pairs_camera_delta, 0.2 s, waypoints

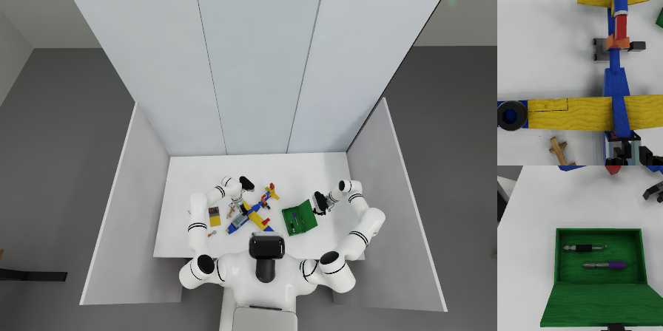R 372 248 1430, -20 48 86, -21 -87 44, 16. L -33 261 1453, 14 56 81, 65 57 -51, 23. Camera 1522, -2 -46 -89

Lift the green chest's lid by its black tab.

R: position x=+8 y=+3 z=+6 rotation rx=-0.5 ry=-0.7 rz=+0.7 grip=-3 | L: position x=+0 y=+0 z=+0 rotation rx=+0.0 ry=-0.1 rz=+0.0 grip=+1
